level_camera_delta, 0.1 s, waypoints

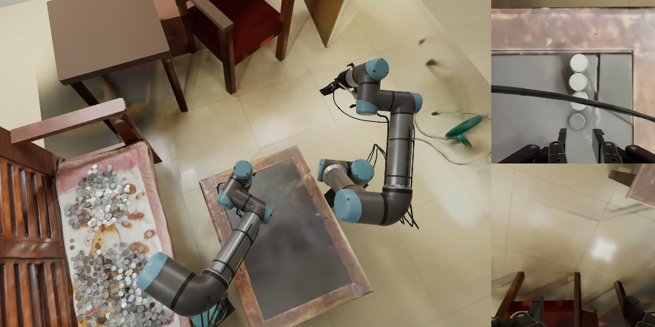R 374 1067 796, -30 86 41, -78 3 -63, 87. L -11 1343 382, 0 100 0, -35 0 94, 33. Camera 1505, 0 93 37, 100 0 0

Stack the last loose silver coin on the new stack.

R500500500500500500501 L500496500501501500499
